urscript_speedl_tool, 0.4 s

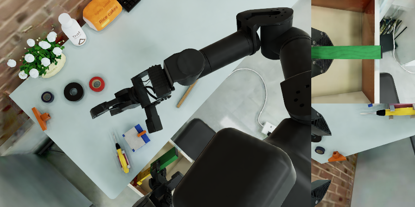R -185 800 97, -77 56 -29, -52 -83 -21, 85. L 19 1176 -93, 3 83 56, 68 40 -61, 20. Camera 998, 0 99 17, 100 0 0

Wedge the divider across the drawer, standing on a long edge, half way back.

speedl(in_tool([0.000, 0.000, 0.000, 0.00, 0.00, 0.00]), a=5) # right
rq_move(53) # right
speedl(in_tool([-0.001, 0.001, 0.000, 0.00, 0.00, 0.00]), a=5) # left
rq_move(255) # left
